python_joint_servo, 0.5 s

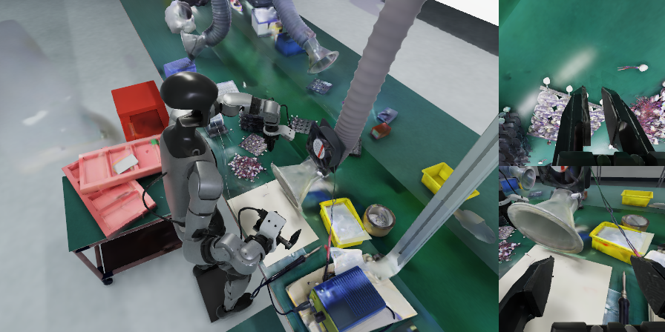R joints 15 -17 -71 -39 24 48 80, 171 -279 162, 89 39 -25, 39 -92 -3, 80. L joints -97 29 -90 47 -64 76 -34, 342 117 31, 2 -4 -100, -63 -78 2, 15. Camera -109 -632 892, 28 60 -74, 90 -43 0
right.servo_j([0.262, -0.292, -1.245, -0.685, 0.426, 0.837, 1.390])
right.gripper.move(0.080)
left.servo_j([-1.696, 0.514, -1.572, 0.824, -1.114, 1.332, -0.586])
left.gripper.move(0.015)

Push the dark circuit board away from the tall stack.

left.servo_j([-1.704, 0.520, -1.579, 0.812, -1.119, 1.338, -0.567])
left.gripper.move(0.016)
